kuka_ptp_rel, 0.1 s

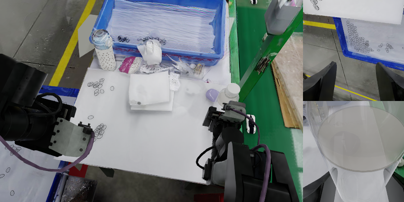R joints 0 124 39 79 0 0, 489 -226 52, 100 0 -10, 0 -100 0, 59. L joints -14 69 80 -78 0 80, 244 205 258, 39 -10 -92, -92 4 -40, 50. Camera 91 -73 728, 49 12 -87, 23 -97 0

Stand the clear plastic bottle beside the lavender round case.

R: PTP_REL {A1 0.02, A2 0.09, A3 0.09, A4 0.06, A5 0.02, A6 0.00}
R: GRIP(18.4)
L: PTP_REL {A1 0.13, A2 0.07, A3 0.00, A4 0.08, A5 0.29, A6 -0.20}
L: GRIP(51.2)
